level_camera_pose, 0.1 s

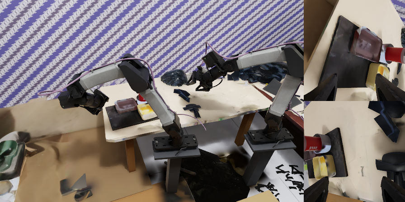R 217 626 934, -58 74 34, 80 59 9, 62. L -233 643 803, 23 70 67, 57 -66 49, 46. Camera 782, 0 61 79, 100 0 0
R554657483442574534580559509062 L442661451523570567557434549046

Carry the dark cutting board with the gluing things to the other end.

R544660483432566533571570508062 L440663450526557578550423539046
